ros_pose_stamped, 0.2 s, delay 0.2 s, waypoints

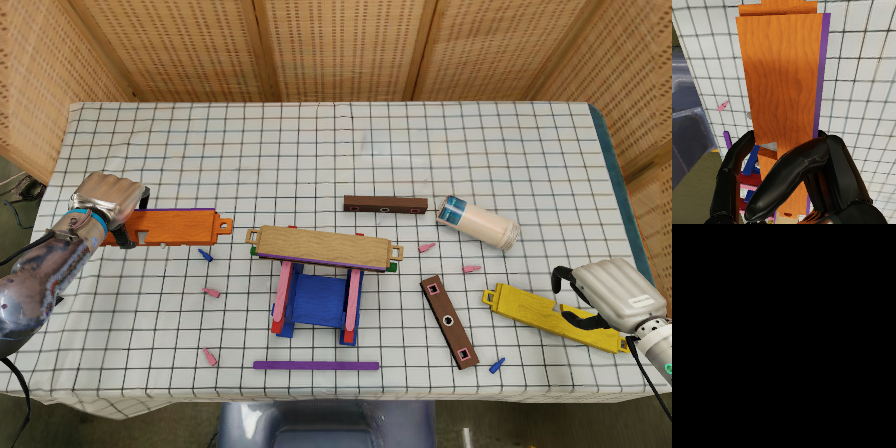R 330 -394 202, -9 49 -87, 98 20 1, 30, tips -22 99 110, -40 125 135, -40 85 90, -52 87 72, -66 87 59. L 452 323 220, -15 -17 -97, 99 -2 -15, 63, tips 20 88 122, 39 139 139, 33 85 81, 45 87 64, 61 89 53. Camera 204 -32 850, 37 1 -93, 1 -100 -1
right_pose: {position: {x: 0.3305, y: -0.3945, z: 0.2017}, orientation: {x: -0.609, y: -0.750, z: -0.169, w: 0.197}}
right_gripper: {position: 0.0296}
right_thumb: {thumb_x: -0.0220, thumb_y: 0.0989, thumb_z: 0.1096}
right_index: {index_x: -0.0403, index_y: 0.1246, index_z: 0.1352}
right_middle: {middle_x: -0.0403, middle_y: 0.0852, middle_z: 0.0896}
right_ring: {ring_x: -0.0516, ring_y: 0.0865, ring_z: 0.0723}
right_little: {little_x: -0.0660, little_y: 0.0870, little_z: 0.0592}
left_pose: {position: {x: 0.4516, y: 0.3228, z: 0.2197}, orientation: {x: 0.704, y: 0.701, z: -0.116, w: 0.008}}
left_gripper: {position: 0.0631}
left_thumb: {thumb_x: 0.0198, thumb_y: 0.0877, thumb_z: 0.1219}
left_index: {index_x: 0.0388, index_y: 0.1389, index_z: 0.1391}
left_middle: {middle_x: 0.0331, middle_y: 0.0850, middle_z: 0.0815}
left_ring: {ring_x: 0.0446, ring_y: 0.0868, ring_z: 0.0640}
left_little: {little_x: 0.0606, little_y: 0.0886, little_z: 0.0533}

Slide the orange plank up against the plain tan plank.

right_pose: {position: {x: 0.3302, y: -0.3948, z: 0.2017}, orientation: {x: -0.611, y: -0.749, z: -0.168, w: 0.194}}
right_gripper: {position: 0.0342}
right_thumb: {thumb_x: -0.0214, thumb_y: 0.0995, thumb_z: 0.1082}
right_index: {index_x: -0.0403, index_y: 0.1229, index_z: 0.1348}
left_pose: {position: {x: 0.4539, y: 0.2980, z: 0.2321}, orientation: {x: 0.688, y: 0.717, z: -0.112, w: 0.007}}
left_gripper: {position: 0.0452}
left_thumb: {thumb_x: 0.0198, thumb_y: 0.0876, thumb_z: 0.1220}
left_index: {index_x: 0.0389, index_y: 0.1384, index_z: 0.1391}
